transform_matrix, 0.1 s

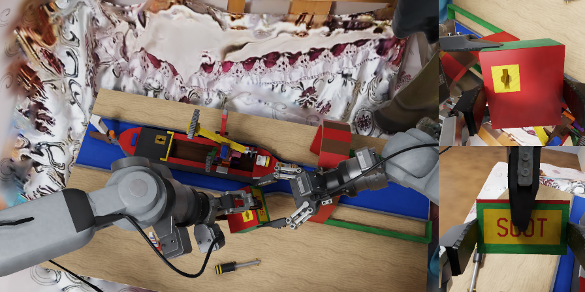R 400 -3 334, -19 90 -40, 97 24 9, 76. L 396 18 324, 22 -59 -78, -13 78 -62, 66. Camera 106 59 1290, 40 1 -92, 3 -100 0
right matrix: -0.179 0.966 -0.187 0.400 0.371 0.242 0.897 -0.003 0.911 0.092 -0.401 0.334; gripper: 0.076
left matrix: -0.967 -0.130 0.218 0.396 -0.236 0.776 -0.585 0.018 -0.093 -0.618 -0.781 0.324; gripper: 0.066

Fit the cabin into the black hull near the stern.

right matrix: -0.179 0.966 -0.185 0.400 0.369 0.241 0.898 -0.003 0.912 0.093 -0.400 0.334; gripper: 0.041
left gripper: 0.025
